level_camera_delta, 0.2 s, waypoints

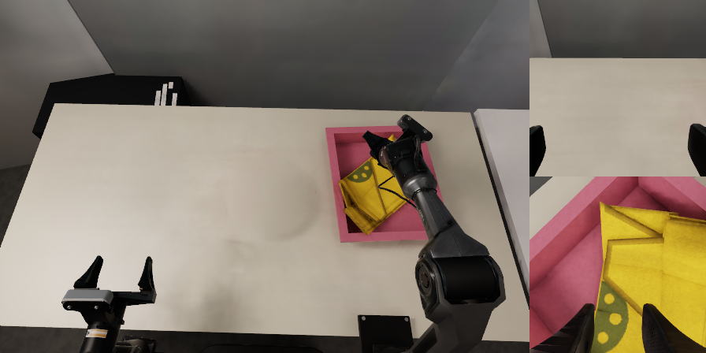R 318 743 412, 23 86 45, 72 16 -68, 32. L -299 703 132, 2 23 97, 100 -1 -2, 100. Camera 887, 0 90 43, 100 0 0

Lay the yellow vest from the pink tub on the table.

R514528528492512495499
